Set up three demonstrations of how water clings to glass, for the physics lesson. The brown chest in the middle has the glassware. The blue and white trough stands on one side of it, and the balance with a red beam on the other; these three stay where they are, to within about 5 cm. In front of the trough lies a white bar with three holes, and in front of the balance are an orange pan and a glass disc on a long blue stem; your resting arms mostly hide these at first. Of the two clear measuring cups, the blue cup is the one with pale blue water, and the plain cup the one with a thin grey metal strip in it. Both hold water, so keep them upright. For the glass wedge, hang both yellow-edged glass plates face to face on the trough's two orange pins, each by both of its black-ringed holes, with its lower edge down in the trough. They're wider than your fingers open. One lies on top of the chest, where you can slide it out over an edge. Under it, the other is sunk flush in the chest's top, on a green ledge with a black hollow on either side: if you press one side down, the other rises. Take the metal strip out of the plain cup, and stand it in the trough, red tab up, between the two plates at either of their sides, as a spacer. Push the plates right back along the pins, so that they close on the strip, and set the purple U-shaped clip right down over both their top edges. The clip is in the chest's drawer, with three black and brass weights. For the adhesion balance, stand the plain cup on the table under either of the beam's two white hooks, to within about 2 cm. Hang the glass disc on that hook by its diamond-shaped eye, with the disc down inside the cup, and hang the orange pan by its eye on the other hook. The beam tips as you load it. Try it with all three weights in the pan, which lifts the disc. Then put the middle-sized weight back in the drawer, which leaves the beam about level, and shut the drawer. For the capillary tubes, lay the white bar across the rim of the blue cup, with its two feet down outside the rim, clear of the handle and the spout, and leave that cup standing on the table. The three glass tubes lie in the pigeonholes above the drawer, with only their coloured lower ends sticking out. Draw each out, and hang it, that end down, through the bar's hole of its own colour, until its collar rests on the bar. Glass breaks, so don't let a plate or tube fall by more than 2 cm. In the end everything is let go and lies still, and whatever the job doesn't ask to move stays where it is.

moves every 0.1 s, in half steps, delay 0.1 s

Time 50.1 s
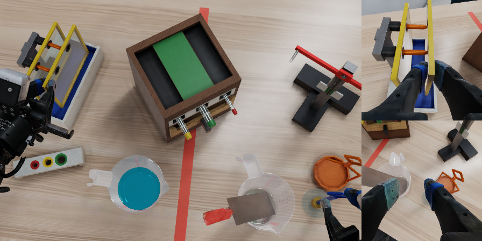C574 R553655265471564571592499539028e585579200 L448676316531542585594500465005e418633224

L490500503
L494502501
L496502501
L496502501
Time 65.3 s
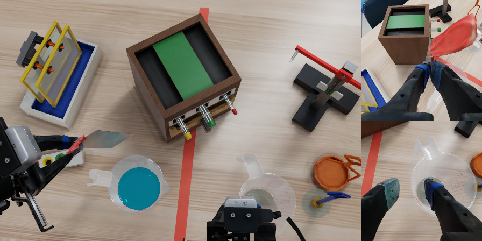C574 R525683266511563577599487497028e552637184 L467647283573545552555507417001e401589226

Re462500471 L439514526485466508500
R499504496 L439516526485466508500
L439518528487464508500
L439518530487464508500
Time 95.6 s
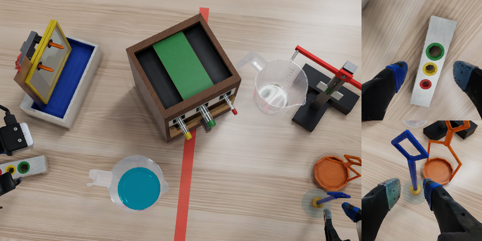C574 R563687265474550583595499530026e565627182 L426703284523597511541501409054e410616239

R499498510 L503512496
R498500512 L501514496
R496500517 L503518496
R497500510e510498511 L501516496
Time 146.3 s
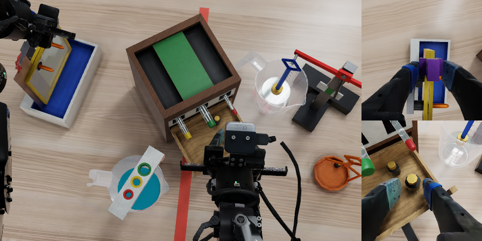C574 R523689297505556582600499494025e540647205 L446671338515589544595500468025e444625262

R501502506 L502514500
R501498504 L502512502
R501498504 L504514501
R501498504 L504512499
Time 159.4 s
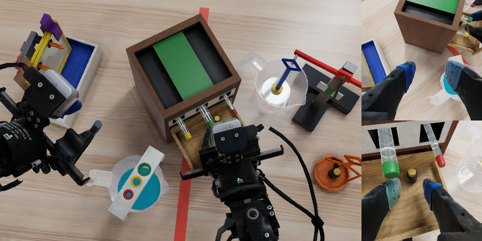C574 R517688300483551584597492524025e544646207 L470653293553567552570500429035e424638221

R497504508
R499506510
R498504514
R499502510
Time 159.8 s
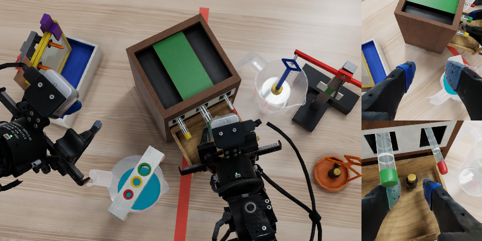C574 R517689303483551584597492524025e543646209 L470653293553567552570500429035e424638221

hold
hold
hold
R500500500500498500475
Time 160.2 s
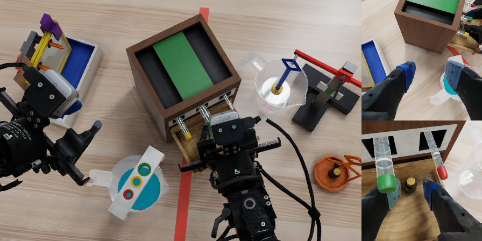C574 R517689303483551584597492524025e542646210 L470653293553567552570500429035e424638221

R500500500500498500475
R502500500500500500487
R502500500500500500487
R500500500500500500487
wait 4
R502494488
R505488477
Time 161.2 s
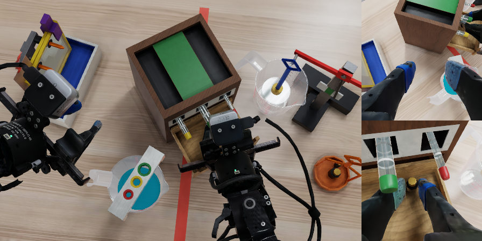C574 R516688303482551584596492525014e543646209 L470653293553567552570500429035e424638221

R507484465
R513484458
R514470456
R516454455500504500490
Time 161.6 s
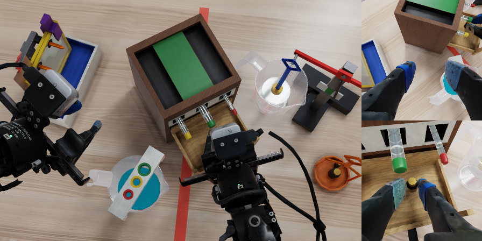C574 R517685295482551584596492526014e546645202 L470653293553567552570500429035e424638221

R534458455500516502490
R550472453501526504490
R545490462500522502490
R550500467500522502490
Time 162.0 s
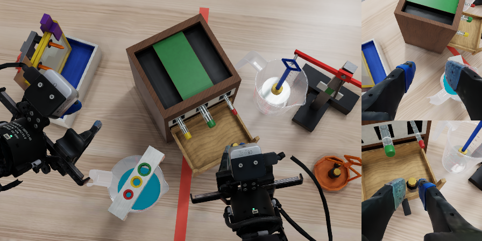C574 R525679286491551586599493514014e548642193 L470653293553567552570500429035e424638221

R563506469500528502490
R557510474500524500490
R554516479500522502490
R564524479500526502490
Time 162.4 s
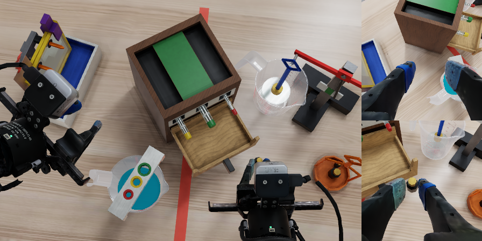C574 R535680282504549587600495499014e547641187 L470653293553567552570500429035e424638221

R558528480498524500490
R554532481496522503490
R560534482499526504490
R554532481498522502490
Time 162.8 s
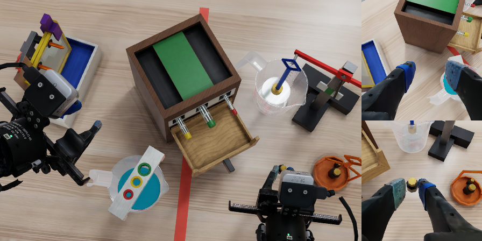C574 R546686280517549585598496482014e546640185 L470653293553567552570500429035e424638221

R552534479498522502490
R560536480498526502490
R554532483498522500490
R548524483498520500490
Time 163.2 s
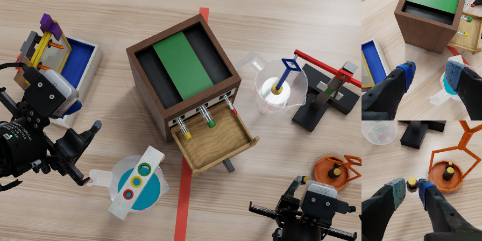C574 R557693275530551581594497467014e544641186 L470653293553567552570500429035e424638221

R545518488500520502490
R543518486500518502490
R535514487500516502490
R525508491500512500490
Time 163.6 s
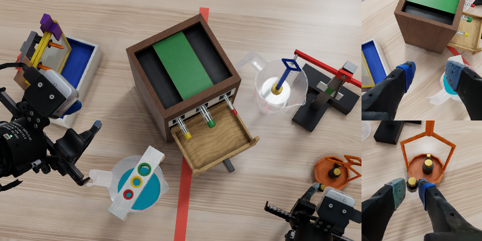C574 R564696273537551577591499458014e543642187 L470653293553567552570500429035e424638221

R516508502500506500490
R515510508
R513508510
R513508508500504500490
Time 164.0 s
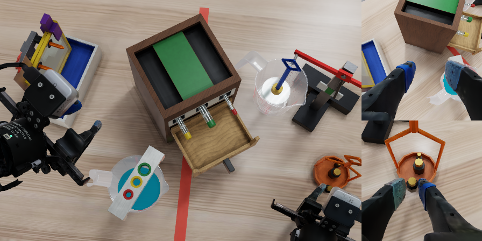C574 R566698274539551576589498455014e543642188 L470653293553567552570500429035e424638221

R513508508
R511508509
R509506507
R506504503
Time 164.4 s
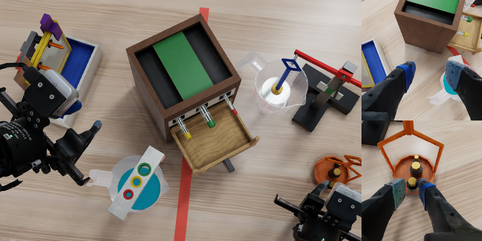C574 R568699276540551576589498454014e543643191 L470653293553567552570500429035e424638221

hold
hold
hold
hold
hold
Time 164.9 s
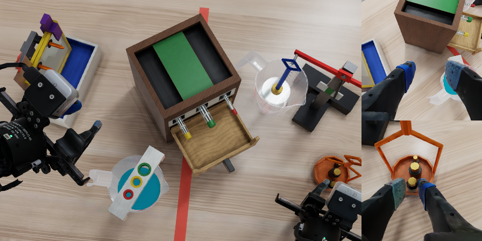C574 R568699276540551576589498454014e543643191 L470653293553567552570500429035e424638221

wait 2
R499504506
R499510510
R499508508
R499510504
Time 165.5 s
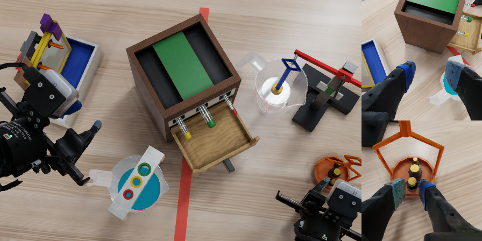C574 R569700277541551576588498453014e543644193 L470653293553567552570500429035e424638221

R496514503
R496510503
R498512500
R498514502
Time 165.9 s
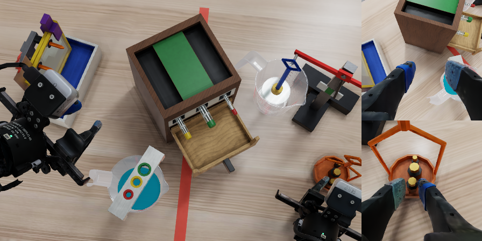C574 R569703278541551576588498453014e542644194 L470653293553567552570500429035e424638221

R496512501
R496504501
R496500501
R496500501
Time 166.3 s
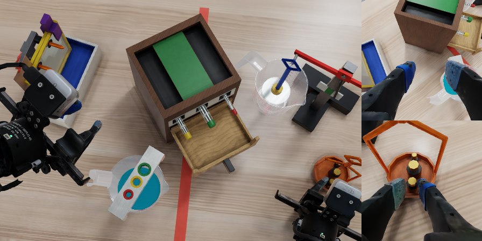C574 R569703278541551576588498453014e542645195 L470653293553567552570500429035e424638221

R496500501
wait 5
R500502498500500500514
R500502498500500500508
R500500500500500500505
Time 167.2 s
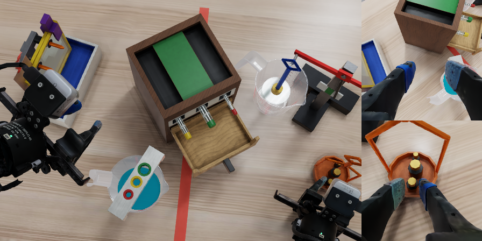C574 R569704278541551576589498454023e542645195 L470653293553567552570500429035e424638221

hold
hold
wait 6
R497484494
R495468491
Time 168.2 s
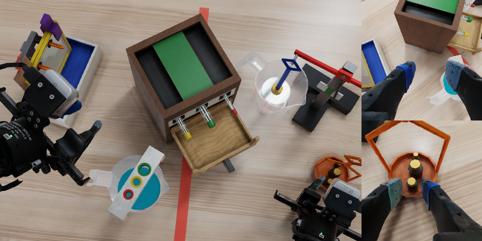C574 R568702277540552576589499454022e543644193 L470653293553567552570500429035e424638221

R498454488502488500500
R506448487502476498500
R513448488502466498500
R515450490502462498500
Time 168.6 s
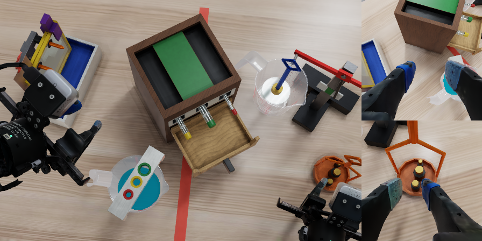C574 R568693275525551583596500471022e550639186 L470653293553567552570500429035e424638221

R519450489502462498500
R517452490502462498500
R511470494500478498500
R508488499500494498500
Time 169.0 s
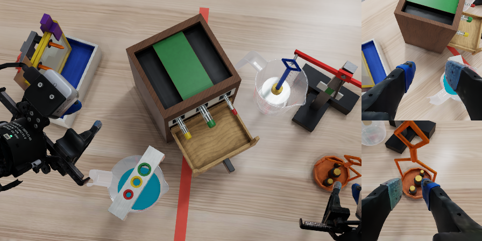C574 R571685274509550586600498491022e558633183 L470653293553567552570500429035e424638221

hold
hold
hold
R500502512500500498505
R497502523500500498505
